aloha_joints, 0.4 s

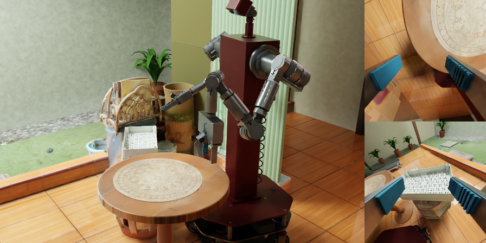R joints 56 -92 77 120 -30 -25 -138, 311 -374 145, 90 1 -44, -13 -95 -28, 74. L joints -122 -76 110 -116 -35 138 -38, 367 389 189, 1 -1 -100, -1 -100 1, 74. Camera 950 1678 847, -32 -88 -34, -94 34 0
[-2.134, -1.335, 1.927, -2.028, -0.606, 2.404, -0.660, 1.00, 0.974, -1.607, 1.339, 2.096, -0.530, -0.439, -2.408, 1.00]

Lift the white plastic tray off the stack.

[-2.134, -1.335, 1.927, -2.028, -0.606, 2.404, -0.660, 1.00, 1.203, -1.562, 1.237, 2.020, -0.351, -0.734, -2.109, 1.00]
